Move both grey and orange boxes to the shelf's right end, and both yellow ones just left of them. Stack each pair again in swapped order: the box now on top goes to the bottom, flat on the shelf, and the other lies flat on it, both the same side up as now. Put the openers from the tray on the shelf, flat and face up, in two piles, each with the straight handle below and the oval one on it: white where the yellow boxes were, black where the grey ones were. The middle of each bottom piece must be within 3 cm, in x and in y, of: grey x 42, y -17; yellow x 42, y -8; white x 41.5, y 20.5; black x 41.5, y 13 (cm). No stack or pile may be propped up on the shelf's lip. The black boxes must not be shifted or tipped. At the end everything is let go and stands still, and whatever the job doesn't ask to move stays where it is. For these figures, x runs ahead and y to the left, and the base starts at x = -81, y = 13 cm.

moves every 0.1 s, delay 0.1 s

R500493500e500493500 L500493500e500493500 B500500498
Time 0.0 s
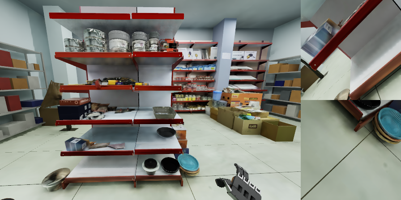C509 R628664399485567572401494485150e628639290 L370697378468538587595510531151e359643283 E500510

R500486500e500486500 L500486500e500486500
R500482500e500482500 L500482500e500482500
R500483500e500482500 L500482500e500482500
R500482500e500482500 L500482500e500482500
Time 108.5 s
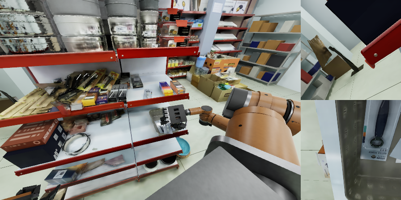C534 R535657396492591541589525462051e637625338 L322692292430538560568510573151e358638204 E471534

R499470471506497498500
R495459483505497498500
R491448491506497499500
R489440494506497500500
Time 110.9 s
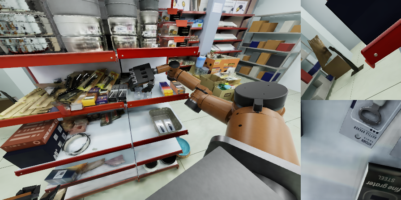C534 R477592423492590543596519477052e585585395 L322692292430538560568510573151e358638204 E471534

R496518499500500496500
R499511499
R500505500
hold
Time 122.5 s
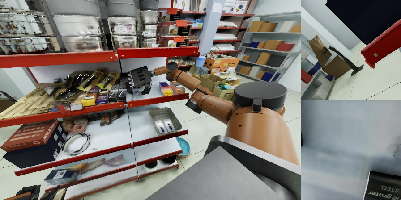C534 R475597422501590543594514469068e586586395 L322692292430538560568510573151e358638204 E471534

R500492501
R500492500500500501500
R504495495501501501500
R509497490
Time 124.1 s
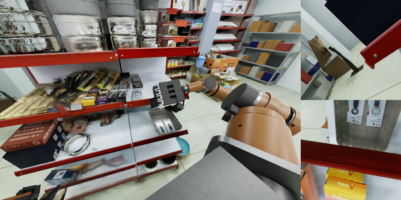C534 R518605382493587549593524472068e640599374 L322692292430538560568510573151e358638204 E471534

R510556498490499497500
R503547501489500497500
R500531502493500498500
R499519500496500499500
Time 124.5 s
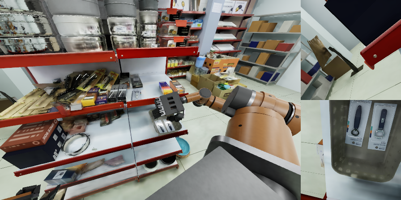C534 R522626381496593538594516471067e641610363 L322692292430538560568510573151e358638204 E471534

R499509500
hold
hold
hold
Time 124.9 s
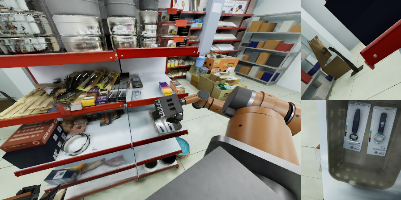C534 R522630382497593535594514471067e640612361 L322692292430538560568510573151e358638204 E471534

R502505501
R504510503501500500500
R508523506503500500500
R512534509505500501500
R514542513505500501500
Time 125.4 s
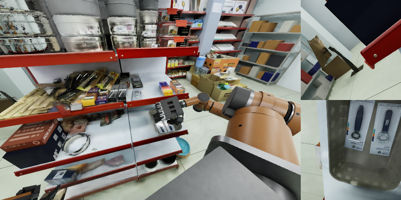C534 R523635383496592539595516472067e640614358 L322692292430538560568510573151e358638204 E471534

R515547516504500500500
R508544525501499500500
R502539534498497501500
R496532539497496501500
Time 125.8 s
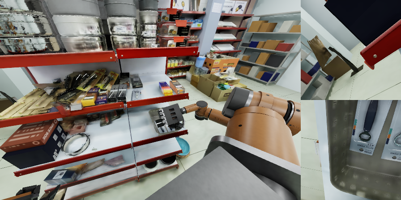C534 R529656393494590544595518475067e637621351 L322692292430538560568510573151e358638204 E471534

R493529541496497500500
R493527534498496500500
R494525525501494500500
R495518516501495500500
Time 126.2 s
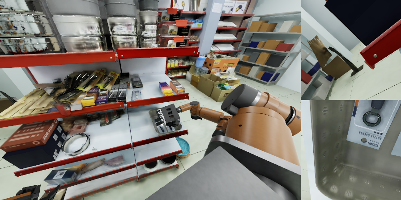C534 R526669408491591541597518481068e624622362 L322692292430538560568510573151e358638204 E471534

R496511509501497500500
R498505504
hold
hold
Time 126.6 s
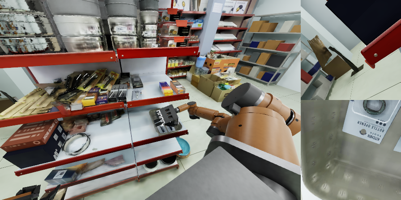C534 R525673412489590542597518485068e618621367 L322692292430538560568510573151e358638204 E471534

hold
R502507501
R504513501
R502513500
R500512500
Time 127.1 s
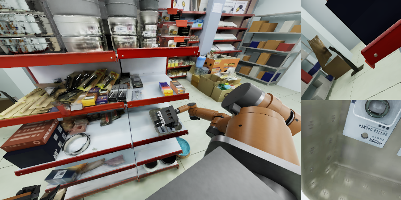C534 R526677412489590542597518486068e617621367 L322692292430538560568510573151e358638204 E471534

R500507500
hold
R500500500500500500483
R500499500500500500483
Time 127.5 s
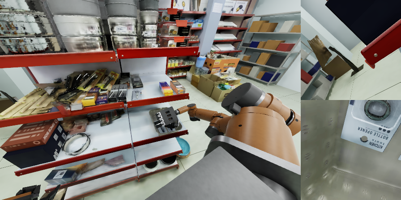C534 R526679412489590542597518486067e616621367 L322692292430538560568510573151e358638204 E471534

hold
hold
hold
hold
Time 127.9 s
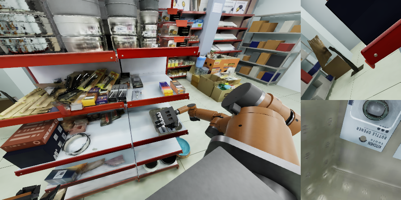C534 R526679412489590542597518486051e616621367 L322692292430538560568510573151e358638204 E471534

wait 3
R500496500
R500492500
R500490500
R500490500
R500495500e499503497
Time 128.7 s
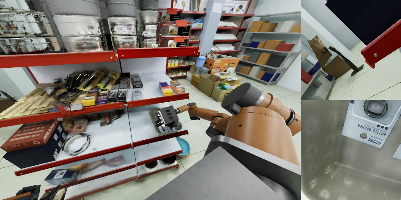C534 R526676412489590542597518486051e617621367 L322692292430538560568510573151e358638204 E471534

Re497504497
hold
hold
hold
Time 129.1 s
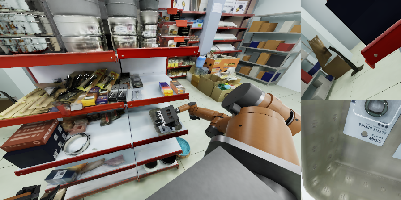C534 R526675412489590542597518486051e617622366 L322692292430538560568510573151e358638204 E471534

R501495500499502500500
R502491499498505501500
R504484498496509503500
R505477497494511504500
R506475496494512505500
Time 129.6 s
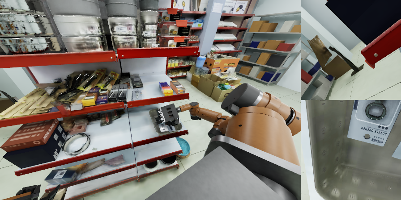C534 R527669412491592538595520475051e622623361 L322692292430538560568510573151e358638204 E471534

R506476496495512505500
R506481488498508503500
R507484481500505502500
R509490470503502500500
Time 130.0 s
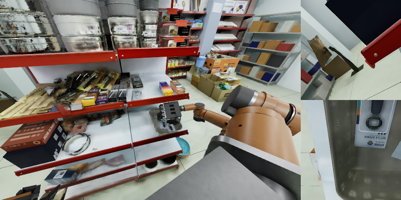C534 R529659408491593535589524460051e630625351 L322692292430538560568510573151e358638204 E471534

R510494462506499498500
R510493457507498497500
R510491455507497497500
R505479464506497498500
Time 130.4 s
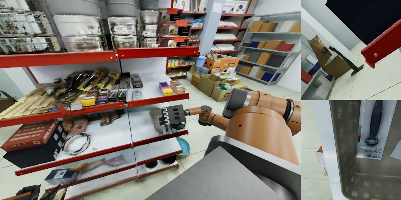C534 R533655392493590543590525463051e639624338 L322692292430538560568510573151e358638204 E471534

R501467474506497498500
R496455485506497499500
R493447493505498500500
R491440496506497500500
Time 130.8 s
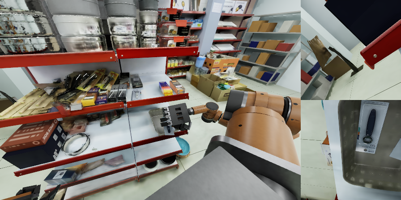C534 R533642382493587549591525468051e646620336 L322692292430538560568510573151e358638204 E471534

R490436496506497499500
R488434498505498500500
R486435499504498500500
R484437501502500501500
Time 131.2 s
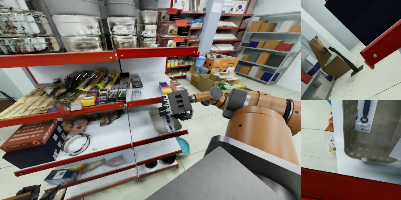C534 R528612380492584553592527472051e648606358 L322692292430538560568510573151e358638204 E471534

R483439503501501502500e486457550
R482448510500500501500e480464543
R480455517499500501500
R478472529498500501500
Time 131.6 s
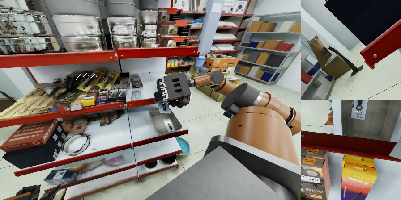C534 R521589382491585552592527472051e641591378 L322692292430538560568510573151e358638204 E471534

R477487540498499500500
R474499546497498499500
R473505552497498499500
R473506553496498499500
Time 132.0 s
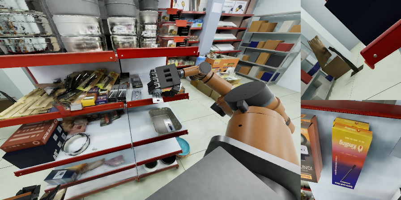C534 R511585401491587549593525472051e626588388 L322692292430538560568510573151e358638204 E471534

R472506553496497499500
R475506546496498500500
R479505539496499500500
R485510525498499497500
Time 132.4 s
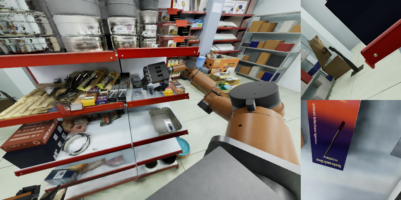C534 R501588420490589544594523474051e609589393 L322692292430538560568510573151e358638204 E471534

R488514514499499496500
R491519506500499495500
R493523500501500494500
R496518499501500496500
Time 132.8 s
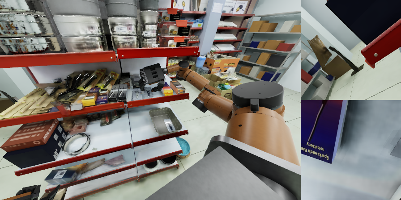C534 R496594428495590543595517475051e600586395 L322692292430538560568510573151e358638204 E471534

R498511499
R500505500
hold
R500500500500500500517
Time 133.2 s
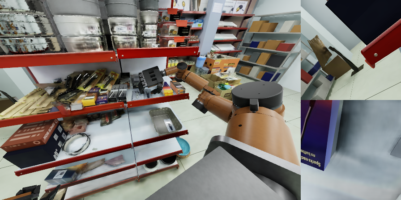C534 R495599427498590544596514475051e599587395 L322692292430538560568510573151e358638204 E471534

R500500500500500500517
R500500500500500500505
hold
hold
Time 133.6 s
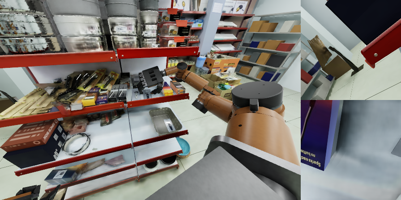C534 R495599427498590544596514475068e599587395 L322692292430538560568510573151e358638204 E471534

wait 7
R500497500
R500493500500500502500
R500492500500500503500
R501493500
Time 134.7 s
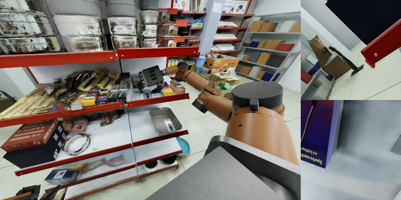C534 R495597427496590544596516475068e599587395 L322692292430538560568510573151e358638204 E471534

R506495500
R510497500500499500500
R517499500500498499500
R523498499500497497500
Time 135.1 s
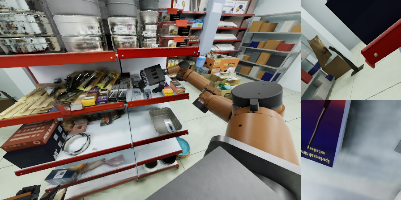C534 R497596427495590543596516476068e601587395 L322692292430538560568510573151e358638204 E471534

R517501500
R508505501
R503507500
R501507500
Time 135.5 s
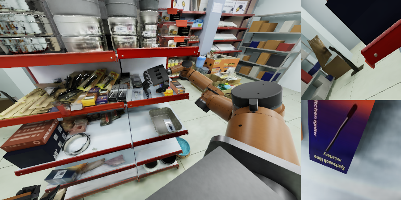C534 R504596427497590543597514479068e604586395 L322692292430538560568510573151e358638204 E471534

R495504498
R489501496
R487500496
R487500496
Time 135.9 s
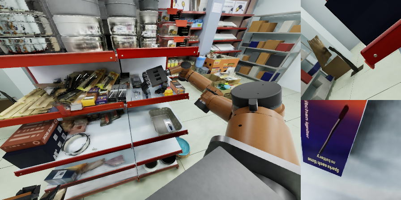C534 R501598426497590543597514478067e603587395 L322692292430538560568510573151e358638204 E471534

R493500498
hold
hold
hold
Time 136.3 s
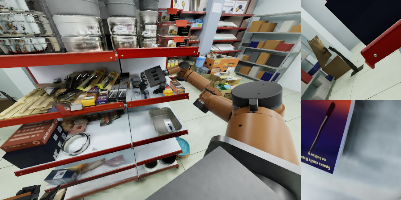C534 R498598426497590543597514479067e601587395 L322692292430538560568510573151e358638204 E471534

R500497500
R500493500
R500490500
R500490500
R502494495
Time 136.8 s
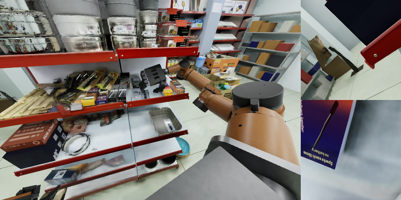C534 R498595425497590543597514479068e601586395 L322692292430538560568510573151e358638204 E471534

R503497489501501501500
R508497475501502502500
R512496464501503503500
R516495453502504503500
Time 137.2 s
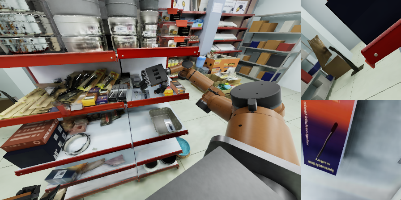C534 R501593417495590544596516476068e608588394 L322692292430538560568510573151e358638204 E471534

R519494443503504504500
R518496445504504504500
R518498449503504503500
R520510457502502502500
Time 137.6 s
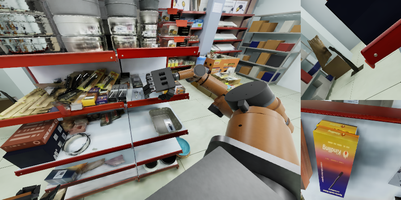C534 R508590394493588547593523470067e626591387 L322692292430538560568510573151e358638204 E471534

R522521464
R523535476499499499500
R523545487499498498500
R519554493495498497500
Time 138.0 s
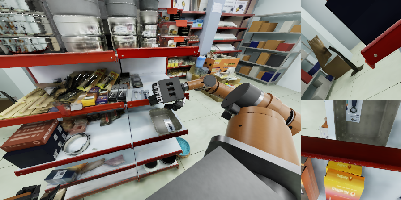C534 R517601382492587549593525471067e640595377 L322692292430538560568510573151e358638204 E471534

R515559496492498496500
R507551499490499497500
R501542502490500497500
R499528502494500498500
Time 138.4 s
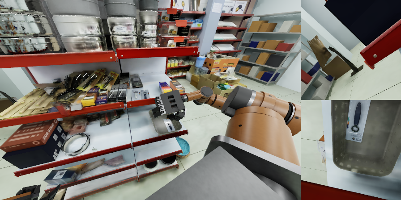C534 R522621381495591541594518472067e642607365 L322692292430538560568510573151e358638204 E471534

R499516500496500499500
R500507500
hold
hold
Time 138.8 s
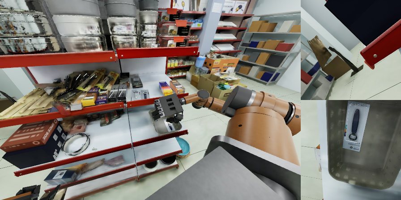C534 R521629381497594535595514471067e641610362 L322692292430538560568510573151e358638204 E471534

hold
R504505502501501500500
R508509505502503501500
R517519509504506501500
R524528513506508501500
